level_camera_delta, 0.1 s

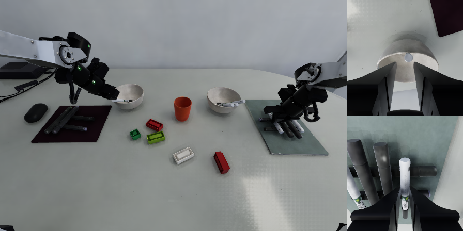R 415 429 387, 1 98 21, -100 0 2, 13. L -239 347 441, 20 87 45, -91 0 41, 25. Camera 463, 0 71 70, 100 0 0

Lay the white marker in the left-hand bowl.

R499497501500501500489 L520476490507509497501
